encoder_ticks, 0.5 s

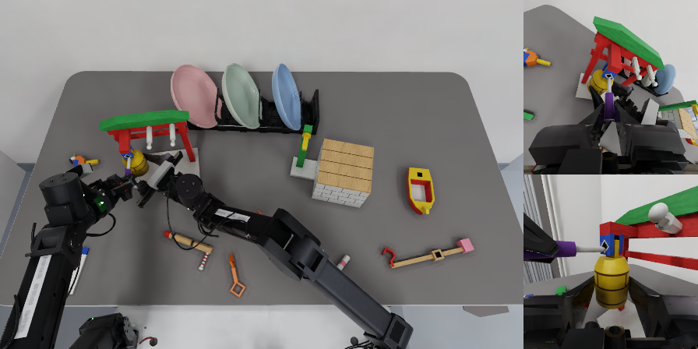R joints 54 156 114 48 -7 -1, 408 305 122, 50 86 9, 86 -50 0, 52. L joints 10 60 43 -20 21 -24, 334 295 179, 78 -21 -59, 15 -85 50, 15. Camera -3 -9 880, 45 -1 -89, 0 -100 1
2661,3821,3350,2594,1965,2039,52,2157,2733,2542,1818,2291,1778,15

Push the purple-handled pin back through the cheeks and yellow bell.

2661,3821,3350,2594,1964,2039,12,2163,2725,2542,1800,2304,1790,0
